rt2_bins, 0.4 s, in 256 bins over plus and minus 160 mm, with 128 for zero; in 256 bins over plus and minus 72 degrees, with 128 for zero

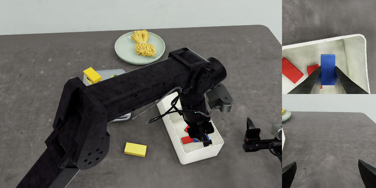R 234 -321 109, 96 -7 -28, -6 -100 4, 88. L 244 -161 49, -17 -27 -95, -98 0 17, 18. Camera -73 29 609, 65 -6 -76, -10 -100 0

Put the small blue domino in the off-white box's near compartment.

0 128 128 128 128 128 128 0 126 124 114 128 128 128 255
